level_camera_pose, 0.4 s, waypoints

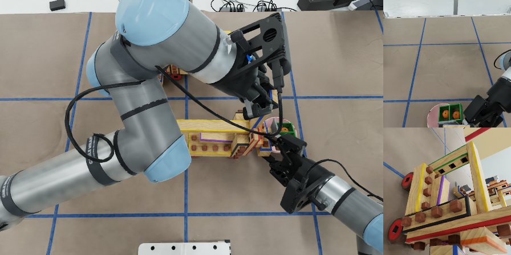R 204 644 188, -55 45 70, 2 -84 55, 64. L 158 438 225, 69 73 1, -1 2 -100, 32. Camera 805, 0 94 35, 100 0 0
R551661297445545570502416555064 L539610306569573501499502400032

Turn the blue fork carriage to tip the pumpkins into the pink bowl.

R551657301444559558503431572063 L539609306569573501499502400000
